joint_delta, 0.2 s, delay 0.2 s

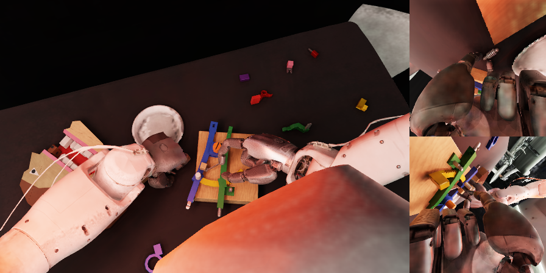R joints 97 -41 -54 114 -45 -56 0, 353 -50 113, 6 78 -62, -96 21 17, 21, tips -51 -78 196, -47 -106 196, -28 -77 96, -8 -81 89, 9 -88 81. L joints 82 -37 -22 84 -122 2 11, 413 54 11, -1 0 -100, 65 -76 -1, 18, tips -51 79 193, -49 107 193, -29 79 95, -10 81 92, 9 87 82. Camera 186 62 801, 34 -14 -93, -37 -93 0

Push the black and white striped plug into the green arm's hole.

R500500500500500500500503t500499500i500501500m500500500 L493503497495496493490482t505508496i503491496
